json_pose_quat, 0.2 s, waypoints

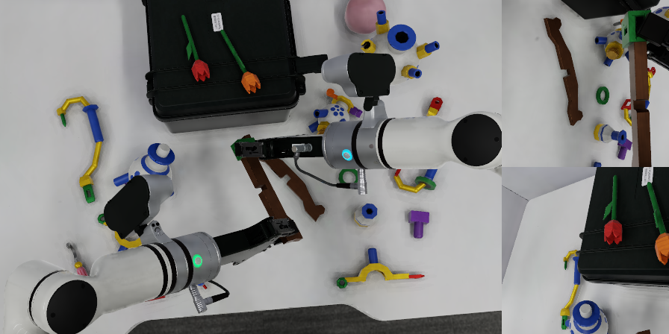R 413 11 161, 21 72 -67, 27 -70 -66, 32. L 294 -18 164, 27 -70 -66, 28 -60 75, 22. Camera 160 27 977, 27 -1 -96, -5 -100 0
{"right": {"position": [0.413, 0.011, 0.161], "rotation": [0.380, -0.909, -0.084, -0.153], "gripper": 0.032}, "left": {"position": [0.294, -0.018, 0.164], "rotation": [0.406, 0.892, 0.188, 0.066], "gripper": 0.022}}

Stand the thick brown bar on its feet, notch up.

{"right": {"position": [0.412, 0.012, 0.160], "rotation": [0.378, -0.909, -0.084, -0.154], "gripper": 0.000}, "left": {"position": [0.294, -0.020, 0.165], "rotation": [0.404, 0.893, 0.186, 0.062], "gripper": 0.000}}
